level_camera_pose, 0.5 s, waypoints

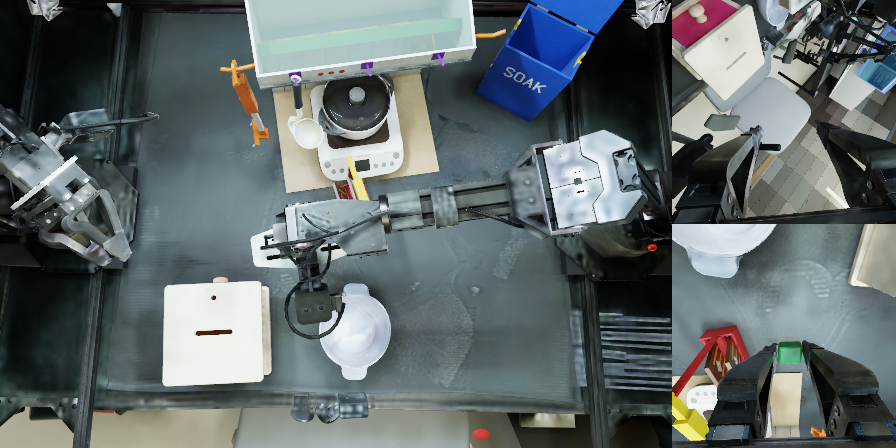R -41 781 115, 0 100 0, -99 0 -15, 23. L -259 562 77, 59 55 -59, 68 -73 0, 54. Camera 870, 0 98 20, 100 0 0
R490695279500600500401500485023 L435640269559555441568427500054

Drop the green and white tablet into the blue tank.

R495677285498600504402497517000 L436641270561554441567426502055
